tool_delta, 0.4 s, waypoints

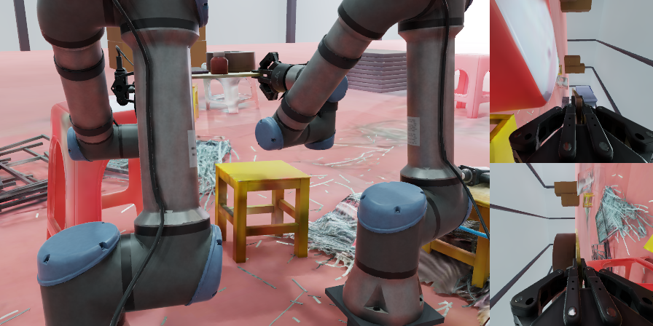R 34 147 1336, -55 1 83, 0 100 -1, 9. L -235 149 1254, -17 -1 98, 0 -100 -1, 9. Camera 730, 0 29 96, 100 0 0

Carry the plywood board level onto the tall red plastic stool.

R369472533500501500491 L633529481500498500491
